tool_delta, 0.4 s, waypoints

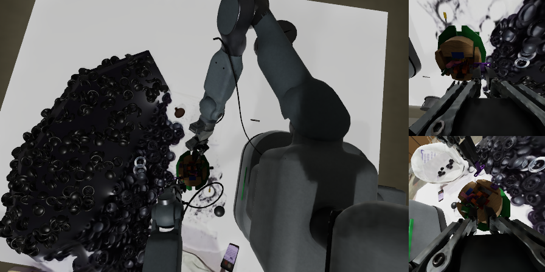R -47 966 -4, -26 66 -70, -72 35 60, 15. L -124 943 -97, -2 97 25, -100 0 -9, 10. Camera 1187, 0 99 12, 100 0 0

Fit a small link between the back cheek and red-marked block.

R498509500503505501499 L470488492502499503490
